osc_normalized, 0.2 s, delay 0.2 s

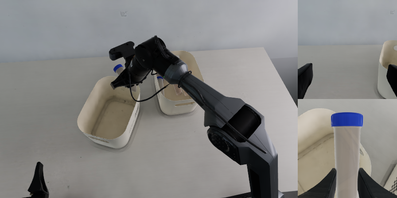R 449 -5 203, 33 27 -90, 46 -88 -9, 28. L 186 294 260, 99 -4 -12, -5 -100 -6, 99. Camera 46 -1 733, 51 -9 -85, -18 -98 0

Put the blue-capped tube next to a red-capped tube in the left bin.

[-0.043, 0.075, -0.151, -0.085, 0.018, 0.113, 1.00, 0.000, 0.000, 0.000, 0.000, 0.000, 0.000, -1.00]
